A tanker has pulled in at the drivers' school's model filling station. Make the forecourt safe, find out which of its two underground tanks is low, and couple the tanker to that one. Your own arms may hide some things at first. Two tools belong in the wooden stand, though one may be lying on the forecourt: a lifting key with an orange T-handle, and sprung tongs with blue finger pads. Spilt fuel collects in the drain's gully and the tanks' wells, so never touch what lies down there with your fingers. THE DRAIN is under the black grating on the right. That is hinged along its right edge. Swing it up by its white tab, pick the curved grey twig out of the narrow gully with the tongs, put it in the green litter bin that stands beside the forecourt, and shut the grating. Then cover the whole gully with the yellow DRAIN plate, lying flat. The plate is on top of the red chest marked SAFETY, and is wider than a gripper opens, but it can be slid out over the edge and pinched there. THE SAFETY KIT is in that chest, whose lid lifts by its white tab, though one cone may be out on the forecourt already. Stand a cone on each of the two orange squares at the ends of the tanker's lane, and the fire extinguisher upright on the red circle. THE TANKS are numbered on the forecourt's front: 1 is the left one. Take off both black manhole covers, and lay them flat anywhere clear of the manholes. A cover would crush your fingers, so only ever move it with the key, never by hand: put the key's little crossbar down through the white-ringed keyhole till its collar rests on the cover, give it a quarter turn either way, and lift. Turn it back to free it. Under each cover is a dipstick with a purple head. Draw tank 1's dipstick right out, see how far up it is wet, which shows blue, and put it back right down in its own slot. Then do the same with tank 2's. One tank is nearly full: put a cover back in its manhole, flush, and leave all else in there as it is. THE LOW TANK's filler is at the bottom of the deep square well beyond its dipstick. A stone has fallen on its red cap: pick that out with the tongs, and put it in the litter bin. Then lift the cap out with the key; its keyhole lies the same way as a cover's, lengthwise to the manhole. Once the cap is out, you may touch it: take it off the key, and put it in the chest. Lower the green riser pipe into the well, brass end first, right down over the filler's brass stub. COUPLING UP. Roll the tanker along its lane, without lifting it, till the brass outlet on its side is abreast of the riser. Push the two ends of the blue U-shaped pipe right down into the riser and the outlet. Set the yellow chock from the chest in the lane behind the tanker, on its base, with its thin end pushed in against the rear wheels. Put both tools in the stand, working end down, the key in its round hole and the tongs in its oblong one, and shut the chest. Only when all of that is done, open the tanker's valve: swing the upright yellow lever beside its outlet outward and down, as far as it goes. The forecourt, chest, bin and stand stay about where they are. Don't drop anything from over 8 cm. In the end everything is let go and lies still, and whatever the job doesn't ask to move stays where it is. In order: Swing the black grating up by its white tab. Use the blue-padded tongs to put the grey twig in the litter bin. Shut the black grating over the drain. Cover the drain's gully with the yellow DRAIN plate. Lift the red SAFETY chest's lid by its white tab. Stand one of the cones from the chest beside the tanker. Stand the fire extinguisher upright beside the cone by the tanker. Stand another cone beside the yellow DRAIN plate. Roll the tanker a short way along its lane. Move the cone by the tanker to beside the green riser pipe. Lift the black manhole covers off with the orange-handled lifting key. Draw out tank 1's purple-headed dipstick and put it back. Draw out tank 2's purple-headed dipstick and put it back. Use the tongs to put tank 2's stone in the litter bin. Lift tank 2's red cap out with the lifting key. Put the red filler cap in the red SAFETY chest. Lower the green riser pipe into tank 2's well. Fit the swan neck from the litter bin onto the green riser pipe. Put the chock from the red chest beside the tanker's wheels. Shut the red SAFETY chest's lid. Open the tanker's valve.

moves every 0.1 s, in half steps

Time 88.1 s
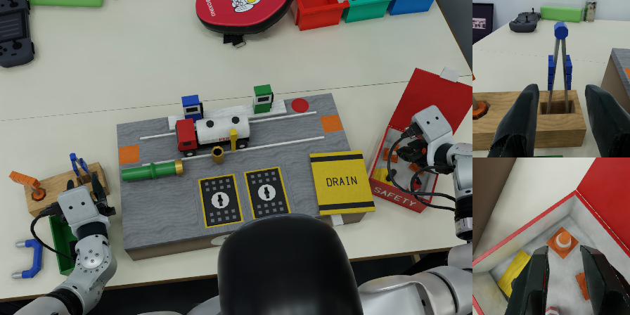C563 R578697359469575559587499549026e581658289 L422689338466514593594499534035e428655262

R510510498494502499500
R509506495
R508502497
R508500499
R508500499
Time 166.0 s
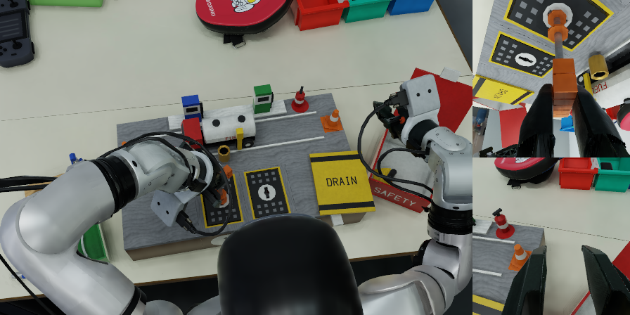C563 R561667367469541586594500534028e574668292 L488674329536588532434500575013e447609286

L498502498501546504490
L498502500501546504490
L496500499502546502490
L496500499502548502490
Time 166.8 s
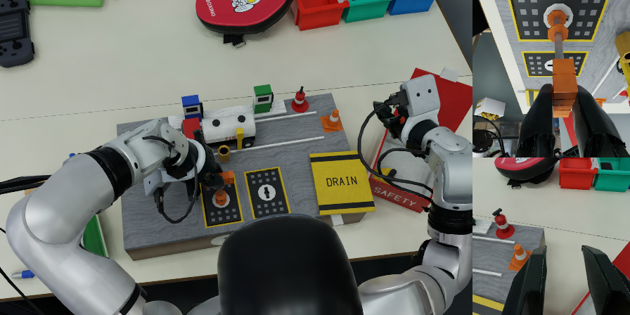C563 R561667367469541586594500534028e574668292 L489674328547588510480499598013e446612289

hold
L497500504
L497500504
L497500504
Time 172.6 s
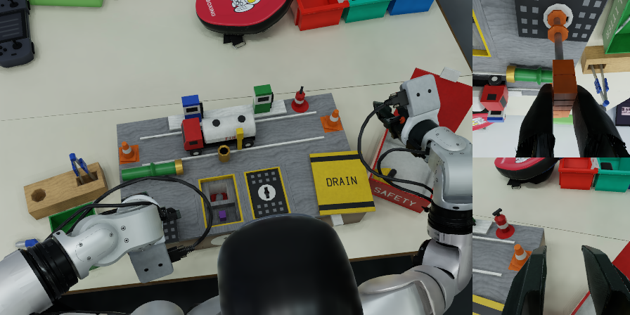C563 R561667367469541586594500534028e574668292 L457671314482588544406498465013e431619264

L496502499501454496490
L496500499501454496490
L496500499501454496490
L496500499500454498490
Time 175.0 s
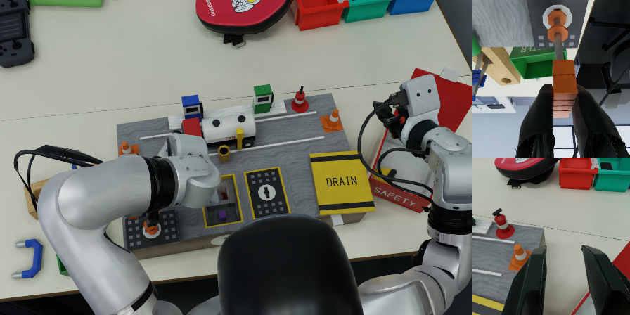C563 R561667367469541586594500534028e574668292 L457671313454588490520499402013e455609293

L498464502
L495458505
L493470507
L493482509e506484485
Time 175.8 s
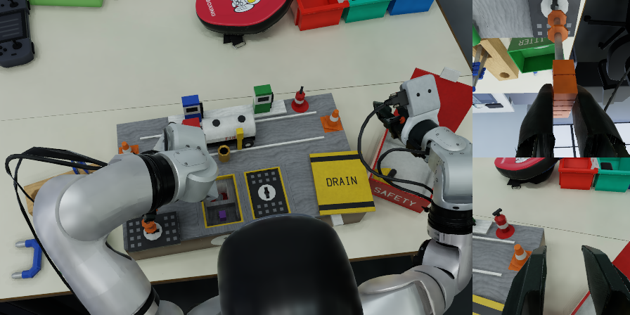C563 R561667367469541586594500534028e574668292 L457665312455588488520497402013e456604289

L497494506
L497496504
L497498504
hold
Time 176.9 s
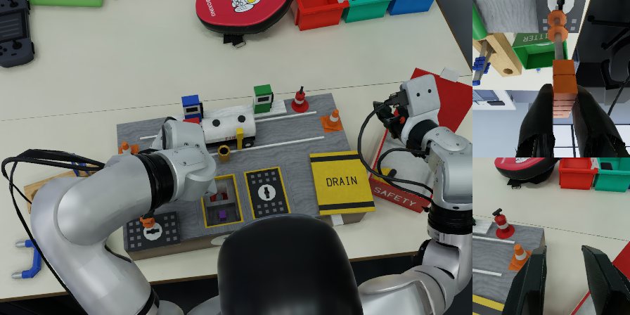C563 R561667367469541586594500534028e574668292 L457663313454588491520500402013e457603287

L521466509498526502490
L546470517498534502490e539474485
L563478524498534502490e555478496
L556492514496522497490
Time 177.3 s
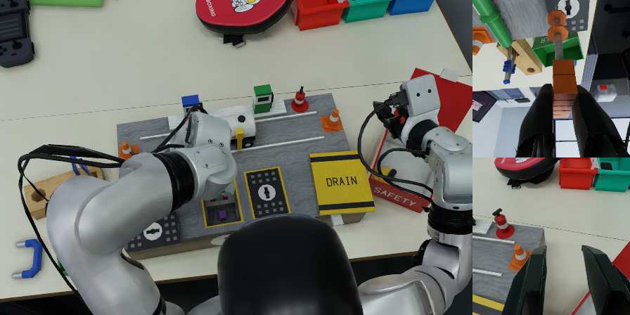C563 R561667367469541586594500534028e574668292 L463657316451587500502501400013e463599285

L556500516495522495490
L566500522497528495490
L575502525496536497490
L573504525496536497490e548500505
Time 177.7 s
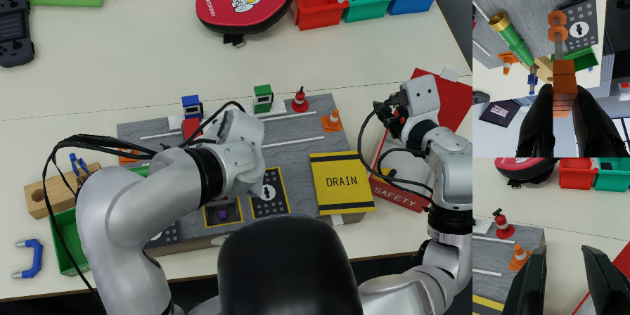C563 R561667367469541586594500534028e574668292 L474657320452588507486500401013e469599287

L565506524498536498490e544500502
L562508521499534496490
L554512518497534495490
L554510518498536498490
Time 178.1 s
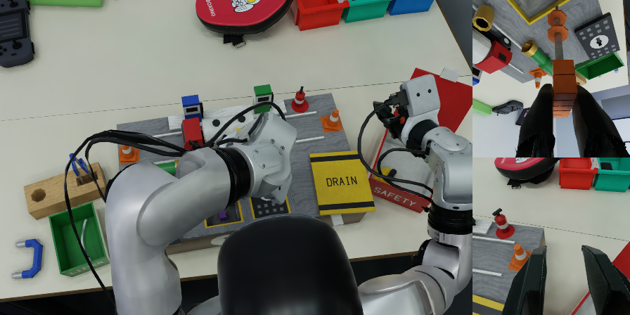C563 R561667367469541586594500534028e574668292 L485658324456588518461499408013e476599288

L548510517500536498490
L544510517500536500490
L540510516498536500490
L538510516498538500490
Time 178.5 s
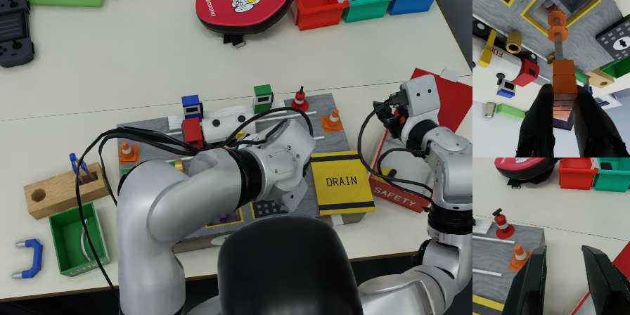C563 R561667367469541586594500534028e574668292 L492659327460588526444499417013e478600289

L536510515498538498490e508502501
L534510513500538500490e506500499
L530512513500536500490
L529512512500536500490
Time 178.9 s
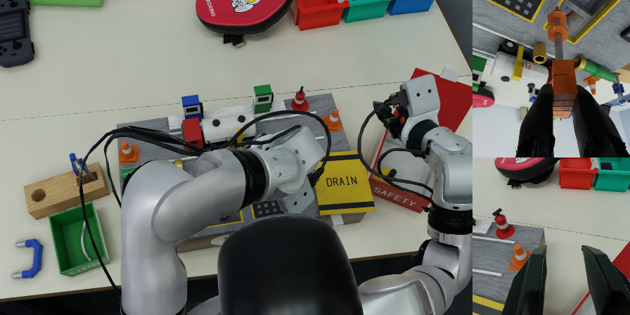C563 R561667367469541586594500534028e574668292 L498661330468588536425500434013e479601289

L529514510498536500490
L529516508498538500490
L529518508498538500490
L529518508498538500490
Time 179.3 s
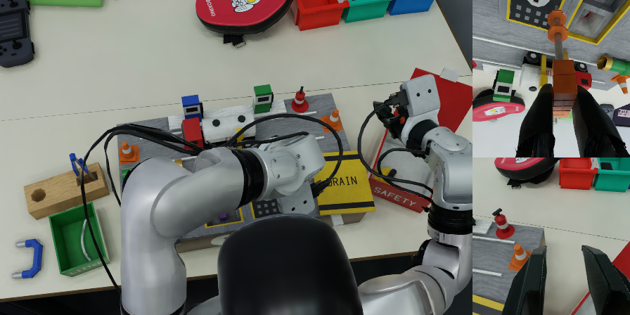C563 R561667367469541586594500534028e574668292 L503664332477588541412500452013e479602290

L519512505498524500490
L518514505500522500490
L518514505500520500490
L516516504498522500490
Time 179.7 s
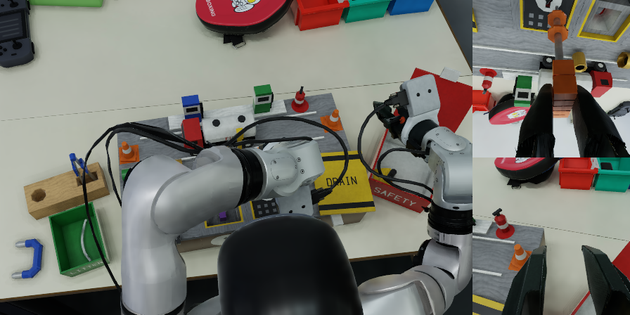C563 R561667367469541586594500534028e574668292 L506666333483588545406500465013e479603292

L510512501498514502490
L506512501498514500490
L506514503500516500490
L504518503498518500490
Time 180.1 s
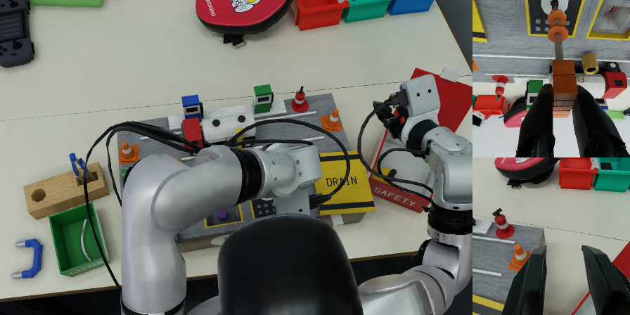C563 R561667367469541586594500534028e574668292 L508667333487588546403499475013e478603292

L504518501498516500490
L502512498498510500490
L498506498
L498504498
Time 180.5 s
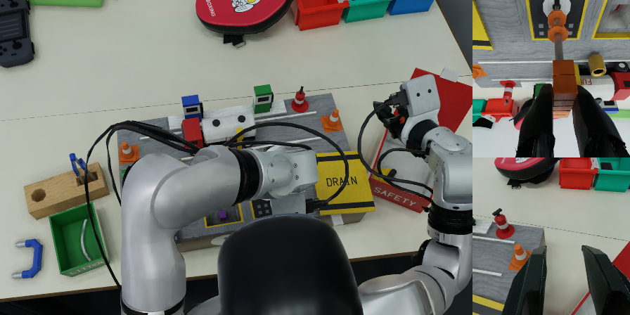C563 R561667367469541586594500534028e574668292 L509669333490588547402499481013e478604293

L498504500
L498504500
L498504500
hold
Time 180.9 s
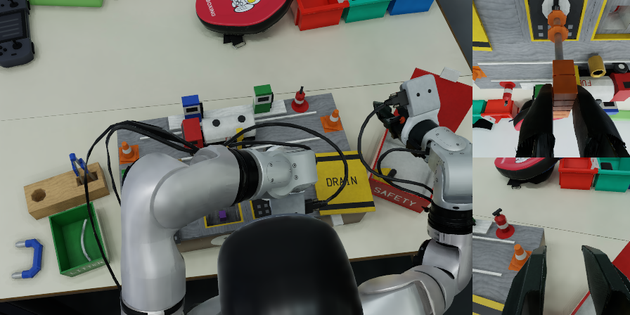C563 R561667367469541586594500534028e574668292 L509669333490588546402499481013e478604293

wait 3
L500502500
L502504500
L502510500
L500514498
L500514498
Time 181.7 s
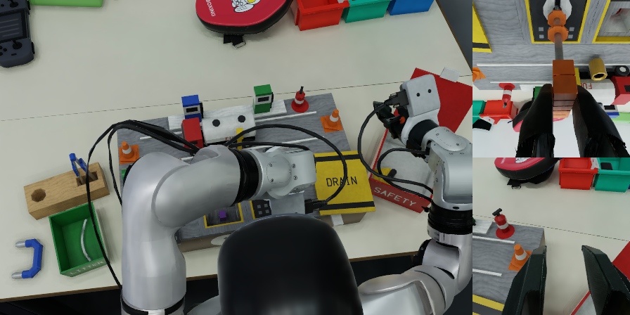C563 R561667367469541586594500534028e574668292 L509671334491588546402500480013e478605294

L500516498
L500518498
L500518498
L500510498
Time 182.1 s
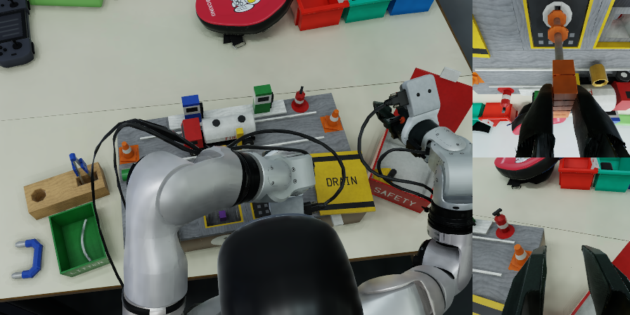C563 R561667367469541586594500534028e574668292 L509673334491588546402500480013e479606295

L500506498
hold
hold
L500502498500518502490
L502502500500534502490
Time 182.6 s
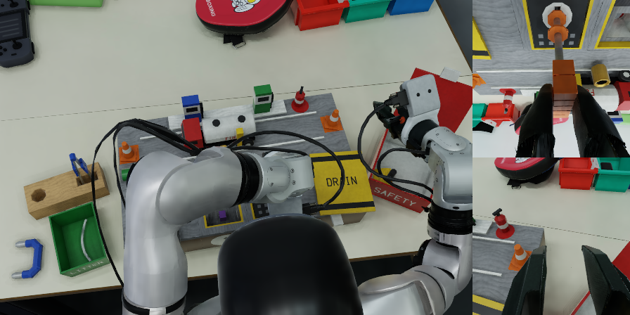C563 R561667367469541586594500534028e574668292 L509674334493588546401500485013e478606295

L502502500500546502490
L502502498500550502490
L503502496500550502490
L503502496500550502490
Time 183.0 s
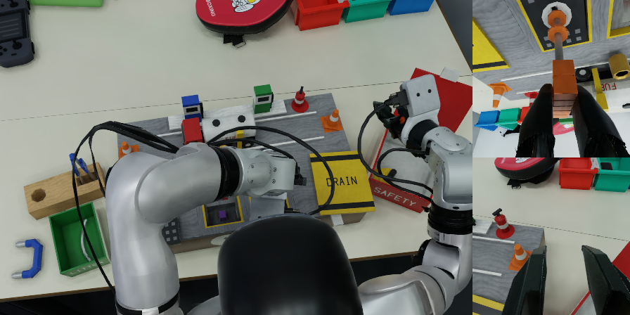C563 R561667367469541586594500534028e574668292 L509673334505588547400501509013e473605295

L503504494501550504490
L501502494501548504490
L501502494501548504490
L499502496499548504490
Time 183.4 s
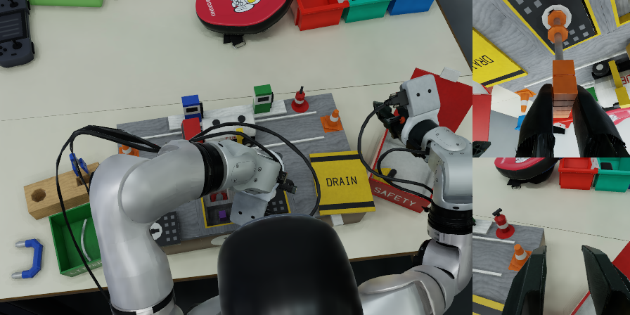C563 R561667367469541586594500534028e574668292 L509674333519588543408500540013e469605294

L500502498502548502490
L500500498502548502490
L501502496502550502490
L501502496499550504490
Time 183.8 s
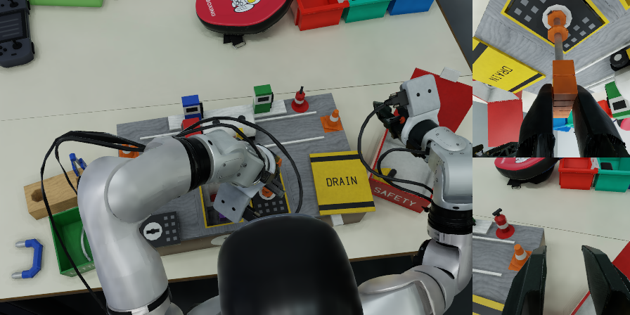C563 R561667367469541586594500534028e574668292 L509674333531588536424500564013e466606295

L500500498501548504490
L500502498501548504490
L500502498502548502490
L500500498502548502490
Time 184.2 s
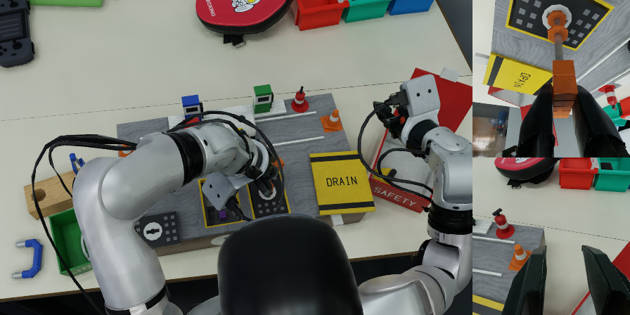C563 R561667367469541586594500534028e574668292 L510674333539588528442500581013e464607295

L499502496502548502490
L498502498502548502490
L500500498502550502490
L500502498501550504490
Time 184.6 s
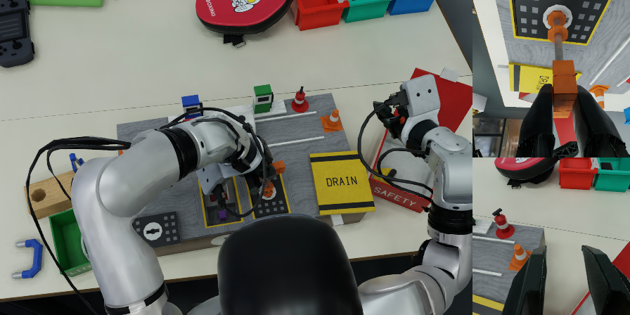C563 R561667367469541586594500534028e574668292 L510674333546588514470500596013e463609297

L500500498501532504490
L500500500502516502490
L500502498
hold
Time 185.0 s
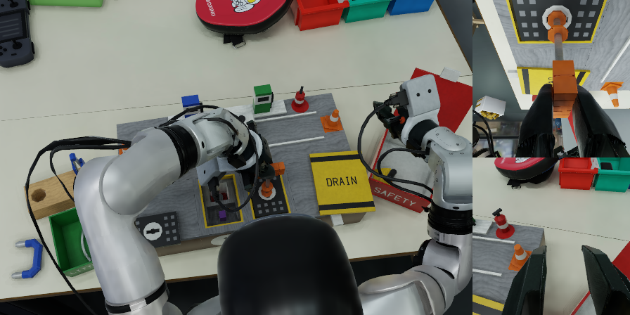C563 R561667367469541586594500534028e574668292 L510674333547588509480500598013e463610297

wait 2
L500488498
L500474498
L500462498
L502456502
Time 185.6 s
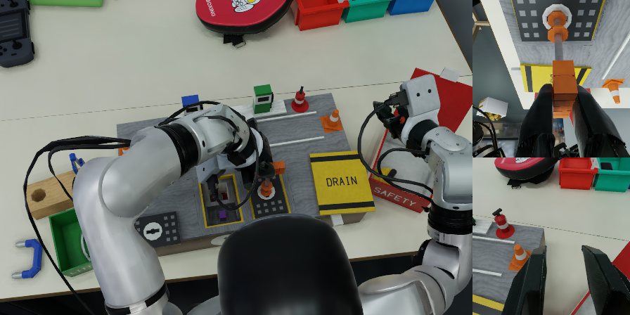C563 R561667367469541586594500534028e574668292 L509671332545589509482500598013e462608295

L490450484504486488490
L481442465505476477490
L460450454504470472490
L450468454502472476490
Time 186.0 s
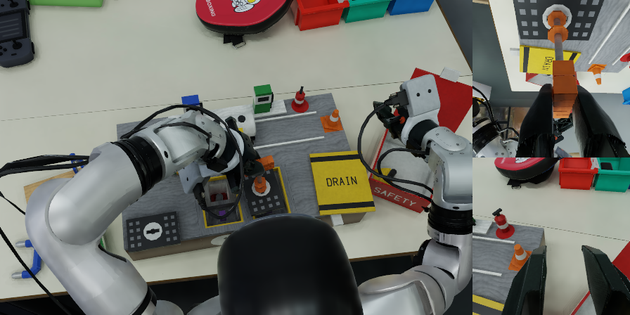C563 R561667367469541586594500534028e574668292 L503661328553582520467499594013e453605287

L454480469500478484490
L451490473498478486490
L440490479500474484490
L454490485500478486490
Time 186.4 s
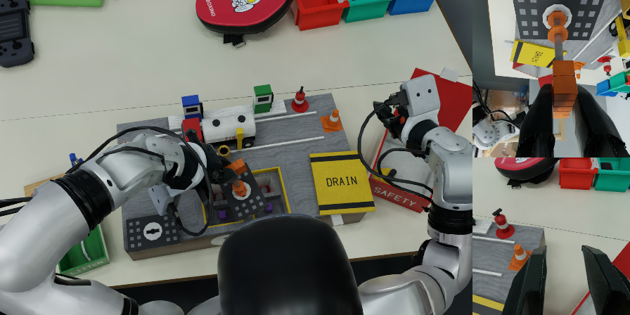C563 R561667367469541586594500534028e574668292 L492658325558576530452502588013e441608276

L451496487500478488490
L445498490498472488490
L432494494500464486490
L437502491496464489490
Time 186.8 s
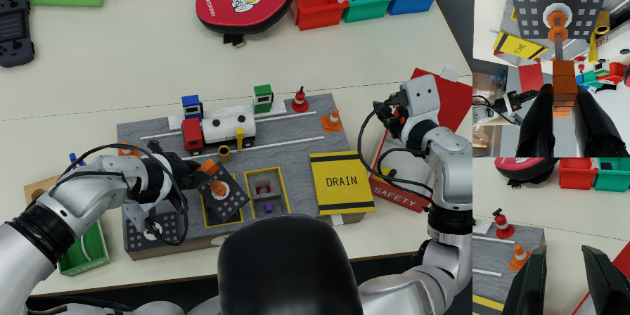C563 R561667367469541586594500534028e574668292 L482657323558570542436507576013e434614266

L440506495493462491490
L444506496491460491490
L452506497489460492490e483538475
L454506499489460492490
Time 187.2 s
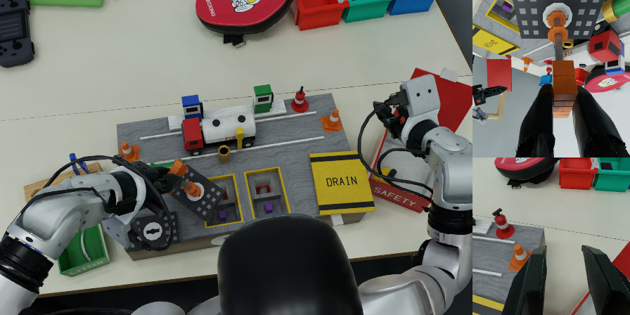C563 R561667367469541586594500534028e574668292 L471659323549570552419514557013e430621259

L461498504490460497490
L465492507494460497490
L469498504488462498490
L469502506488460498490
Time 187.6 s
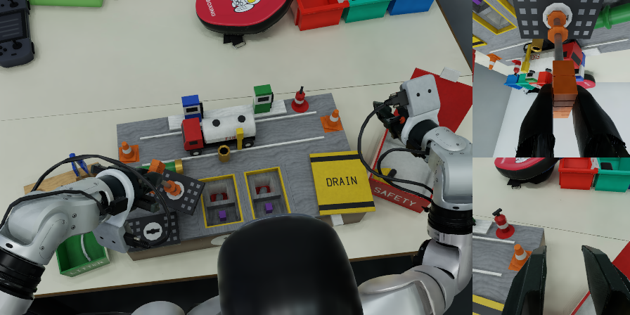C563 R561667367469541586594500534028e574668292 L464659324536572559408516537013e429624258

L473504506486462502490
L477506507485462504490
L478504511483462506490
L478506511483462506490
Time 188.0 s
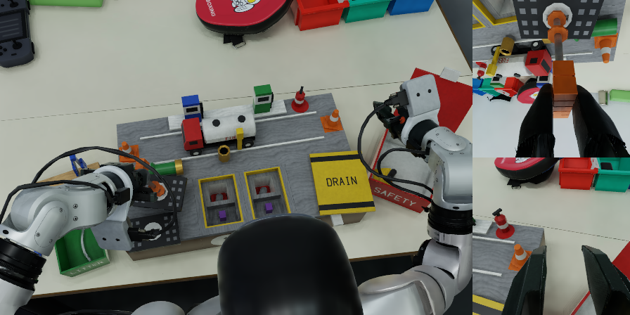C563 R561667367469541586594500534028e574668292 L457661325516580558401513510013e430621260

L480510513482462510490
L484514516482462512490
L487516518480464513490
L489518521480464515490e522474556
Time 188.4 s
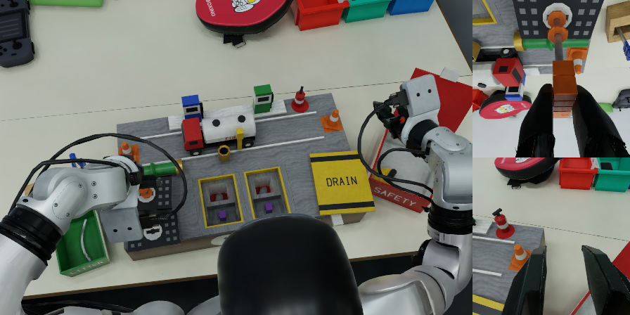C563 R561667367469541586594500534028e574668292 L453665327496587549401502487013e433615267

L496518516489476508490e510494540
L506512511500490502490
L511502510506500499490
L509504505
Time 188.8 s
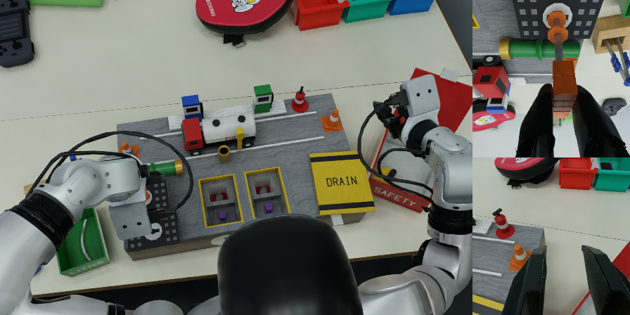C563 R561667367469541586594500534028e574668292 L452668328490589545402499479013e434615271

L505504505
L508508503
L508512503
L506514503
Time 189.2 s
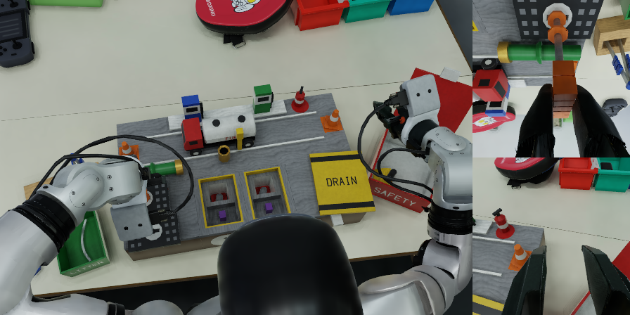C563 R561667367469541586594500534028e574668292 L452670329489589545402499479013e434615271

L506508503
L506502503
L506502501
L506502501
L506502501
L506502501
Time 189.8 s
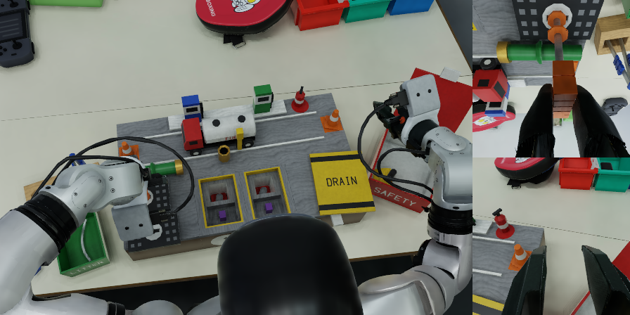C563 R561667367469541586594500534028e574668291 L452671329489588546402499479013e434616272

L504502499
L504502499
L504502499
L504502499
L504502499
L504502499
L504502499
L504502499
R474506486502490488500 L504502499
R448512472503480478500 L504502499
R450510472505482479500
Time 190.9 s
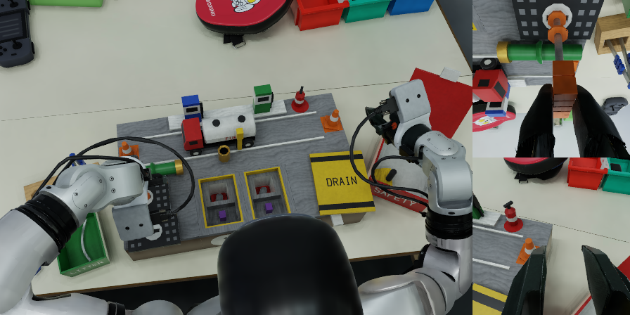C563 R556668364466543584591493540028e575668290 L453671329489588546402499480013e434615272

R446508472505480479500
R440512467504478474500 L504502499
R451512473503482478500
R452514471503480478500
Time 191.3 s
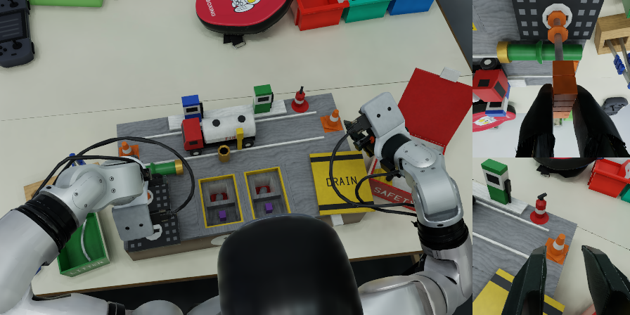C563 R546670359461545580584481552028e575669288 L453671329489588546402499480013e434615272

R444516467502478474500 L504502499
R455512473503482478500 L504502499
R455514473502482476500
R450514470504478474500
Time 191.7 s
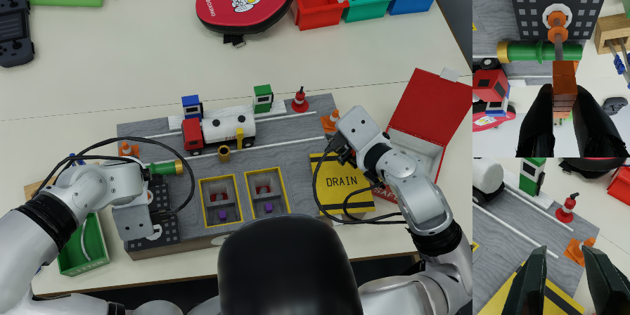C563 R538672354457549576574472560028e576668288 L453671329489588546402498480013e434615272

R440520465503472468500
R439520465501470468500
R444520467501470468500
R448522468498470469500
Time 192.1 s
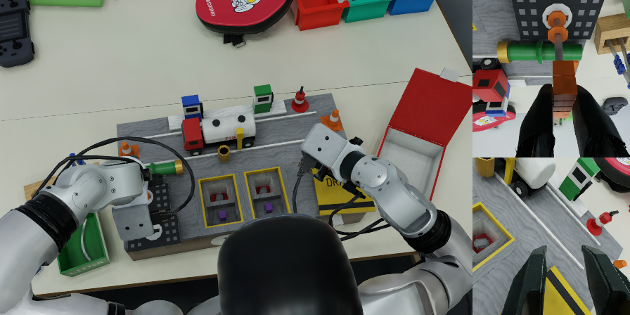C563 R526674347452557566552458574028e576663294 L453671329489588546402498480013e434615272

R452524469498470469500 L504502499
R454522471498468471500e497456536
R456522471498468471500e497452534 L504502499
R455528465492464473500
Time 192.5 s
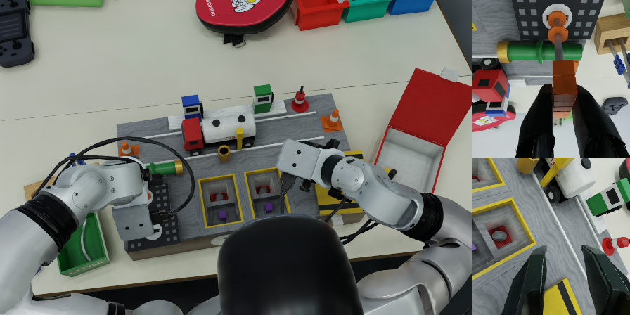C563 R517676343450564558528448581028e575656300 L453671329489588546402498480013e434615272

R454530467492464475500
R462528470492466475500
R465524475494466475500
R470518483498466475500
